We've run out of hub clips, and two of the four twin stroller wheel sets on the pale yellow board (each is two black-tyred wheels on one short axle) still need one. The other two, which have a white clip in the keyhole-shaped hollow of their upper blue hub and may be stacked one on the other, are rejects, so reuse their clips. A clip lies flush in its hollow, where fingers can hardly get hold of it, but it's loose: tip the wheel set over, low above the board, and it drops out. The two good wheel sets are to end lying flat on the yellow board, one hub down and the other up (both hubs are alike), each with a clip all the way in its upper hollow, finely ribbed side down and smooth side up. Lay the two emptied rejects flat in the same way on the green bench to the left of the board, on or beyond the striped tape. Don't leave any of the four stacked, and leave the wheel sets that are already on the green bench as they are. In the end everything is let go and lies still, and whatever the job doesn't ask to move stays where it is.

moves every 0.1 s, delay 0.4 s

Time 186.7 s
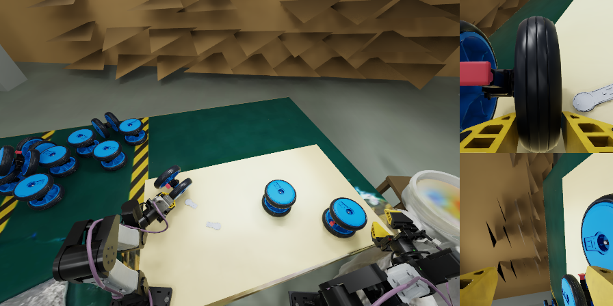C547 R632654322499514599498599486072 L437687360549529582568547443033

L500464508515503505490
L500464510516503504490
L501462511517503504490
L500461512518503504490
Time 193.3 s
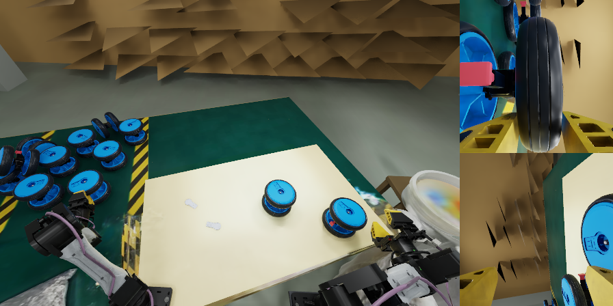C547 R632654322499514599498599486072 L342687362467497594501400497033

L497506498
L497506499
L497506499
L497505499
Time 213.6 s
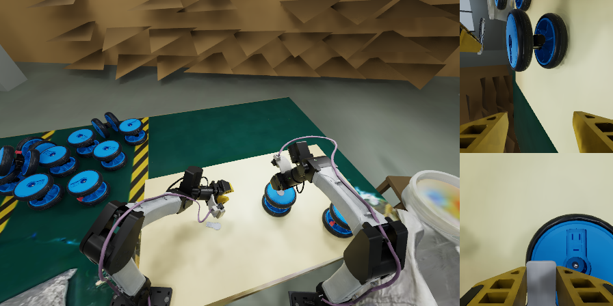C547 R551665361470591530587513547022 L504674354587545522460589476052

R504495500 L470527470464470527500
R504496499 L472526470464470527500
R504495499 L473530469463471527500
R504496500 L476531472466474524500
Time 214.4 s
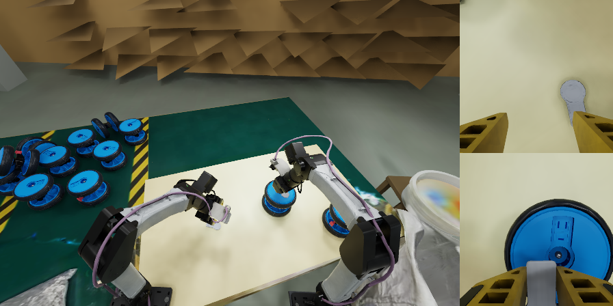C547 R555668361481594526585503553022 L491690342538592510462525411052

R501498499 L501507492493497502500
R500498499 L501506493494499501500
R500498500 L501506493495500500500
R500498500 L501506494495501500500
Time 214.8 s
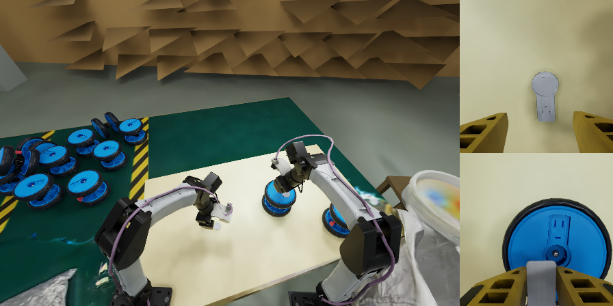C547 R556667361481595526585502553022 L488695339524597498477504403052

R500498500 L501506493495501500500
R500498500 L502506494495501500500
L502503495496501499500
L503500497
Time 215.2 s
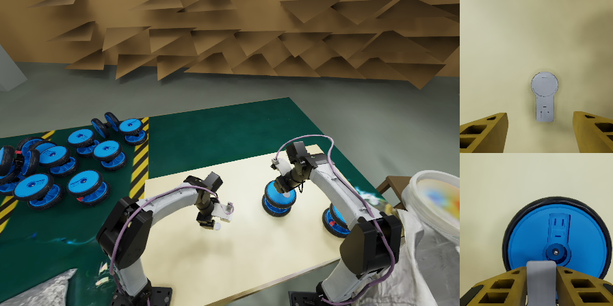C547 R556667360481595526585502552022 L488695339524597497479502402052

L503498498
L502499499
hold
hold
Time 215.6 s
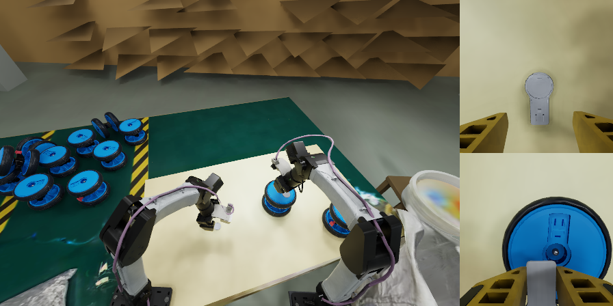C547 R556667360481595526585502552022 L488697338522597494479498402052

hold
hold
R500501507503501500500 L504505504503499499500
R499503514505502501500 L508510507505499499500
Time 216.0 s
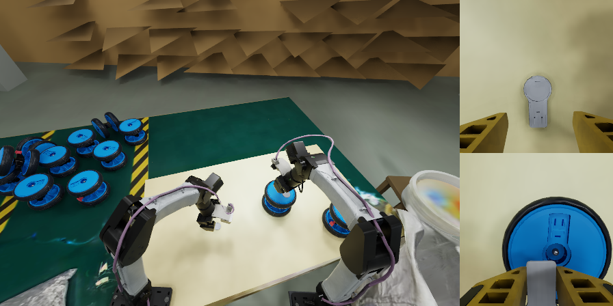C547 R556667360481595526585502552022 L488697338524597493479498402052

R500512523505504501500 L511519506505498499500
R500521527504506501500 L511530504504498500500
R500530526501507501500 L505532501502498502500
R500538523498506500500 L501528501501498502500
R500537516496505500500 L498521502502498502500
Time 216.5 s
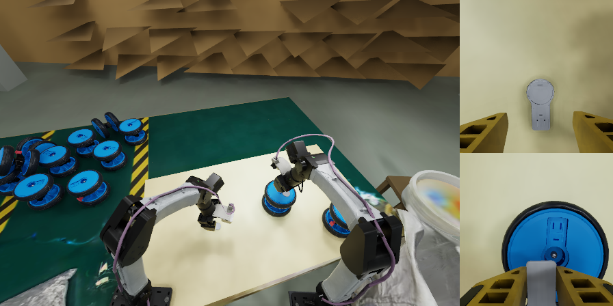C547 R556667361481594528585502552022 L489696338525597494478499402052

R501532510496503500500 L497517502502498502500
R501527505496502500500 L495514500501498503500
R501524501495502500500 L494513498500498503500
R500523500495502499500 L494510498500498503500
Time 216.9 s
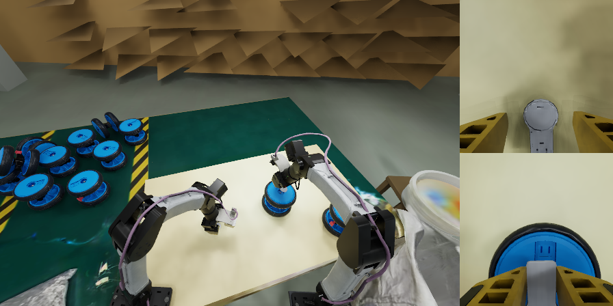C547 R555670369481592534587500549022 L492705337525597494477499403052

R500523499494502499500 L494509499500498503500
R500522499495502500500 L495508499500498503500
R499521499495501500500 L495507499501498503500
R499520499495501500500 L495507500501498502500
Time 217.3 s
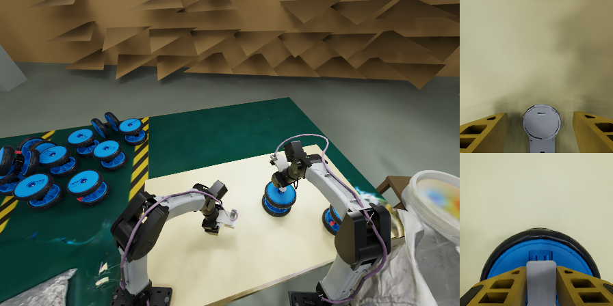C547 R556672371482592534588500548022 L492707337525597494478499403052

R499518499495501500500 L495507500
R500512499497501500500 L496505500
R500504499 L497503501
L497503501
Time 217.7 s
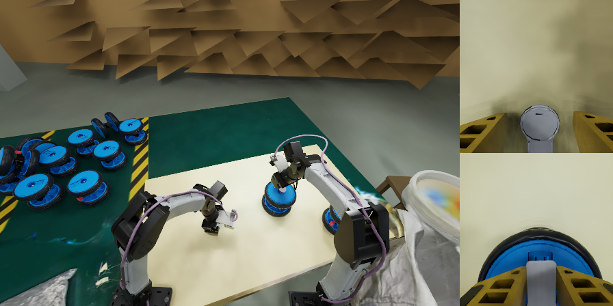C547 R556674371482593533588500548022 L492708337524597493478499402052

L497503501
L497503501
R500499500501500500514 L497503501501499502476
R500499500501500500513 L497503501501499502476
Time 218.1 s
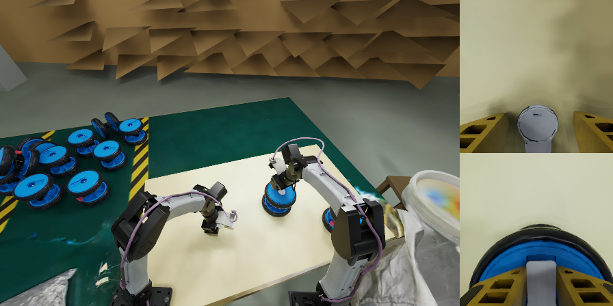C547 R556678370483594530589502547022 L492708337524597493478499402052

R500498500501500500508 L497503500500499502487
R500497500 L497503500
R500497500 L497503500
R500497500 L497503500
R500497500 L498503500
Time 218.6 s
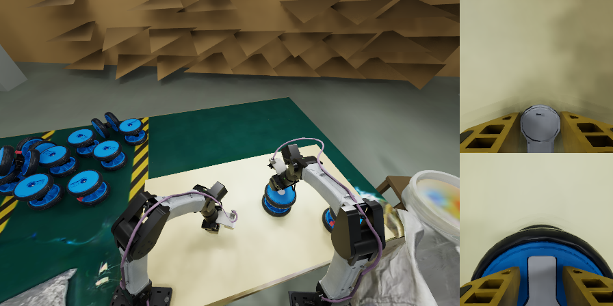C547 R556679371482594530588502547035 L492708337524597494479499402031

R500497500 L498503499
R500497500 L498502499
R500497500 L498503499
R499497500 L495499498499500502500
R499497500 L493496496498500503500
R499497500 L492491496498500504500
L493485497499500504500
L495482500500500503500
L499479503501500500500
L503479504502500498500
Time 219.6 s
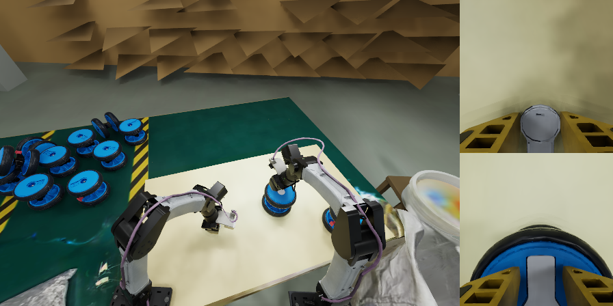C547 R556678371483594530589501546035 L492708337524597494479499402031

L505480505503501496500
L506480505503501496500
L506480506503501496500
L506480505503500496500
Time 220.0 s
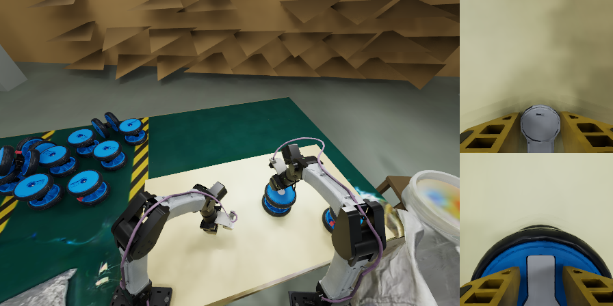C547 R556678371483594530589501546035 L489708336518598493480497402031

L507480506503500495500
L507482505503501495500
L505488503501501496500
L503496500
L501501498
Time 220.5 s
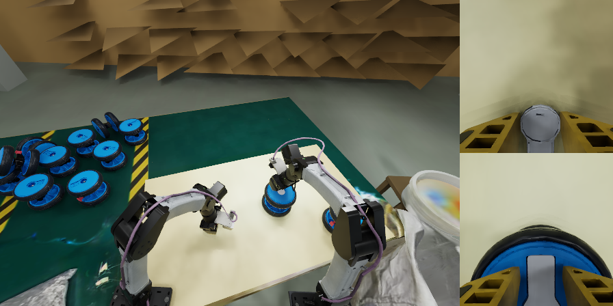C547 R556678371483594530589501546035 L489707336518598493480497402031

L501502498
L501502499
L501502499
hold
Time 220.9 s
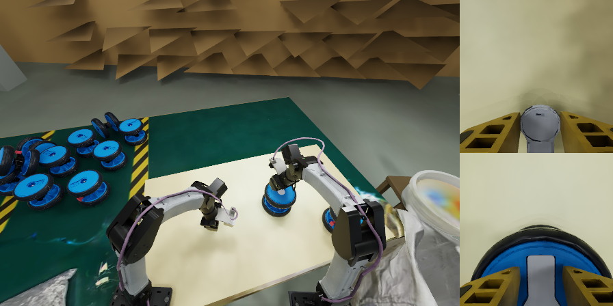C547 R556678371483594530589501546035 L490703338521598496480500402031

hold
L500502500
L500502501
hold
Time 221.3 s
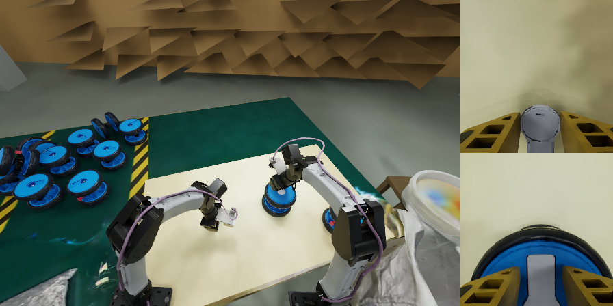C547 R556678370483594530589501546035 L491703337522597495479500402031

hold
hold
L500502500
L500502500
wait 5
R499497497498500501508 L507495504504499494500
R499493493496500501508 L514489509507499487500
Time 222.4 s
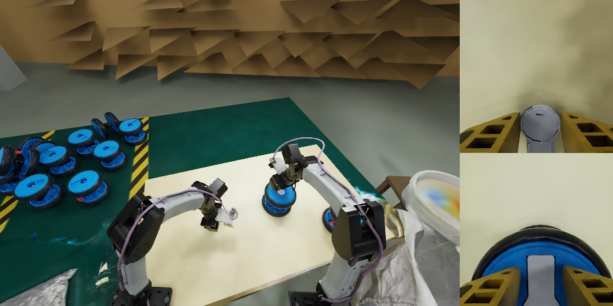C547 R556678371483594530589501546035 L491703337522597494479499402031

R494484493497503507505 L520477511512498476500
R488479493497505512500 L523463512516498467500
R479472495497510523500 L524444515521499457500
R472465498499513531500 L527432518525500451500
R467464496496516540500 L526428516528503449500
R464465494494518546500 L525426512529506449500
